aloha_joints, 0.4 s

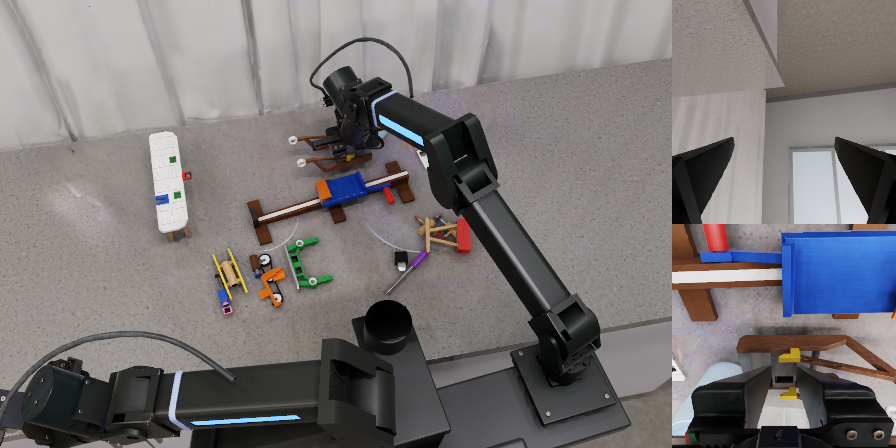R joints 17 164 140 -45 5 14, 578 -89 52, 34 2 -94, -3 100 0, 25. L joints 72 42 24 -21 0 -1, 83 499 262, 23 72 -65, -95 31 1, 85. Camera -237 174 1146, 50 -14 -85, -28 -96 0
[1.255, 0.741, 0.411, -0.365, 0.001, -0.012, 1.00, 0.302, 2.862, 2.435, -0.791, 0.087, 0.250, 0.30]

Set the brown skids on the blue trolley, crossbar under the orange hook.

[1.255, 0.741, 0.411, -0.365, 0.001, -0.012, 1.00, 0.304, 2.848, 2.416, -0.768, 0.096, 0.252, 0.00]
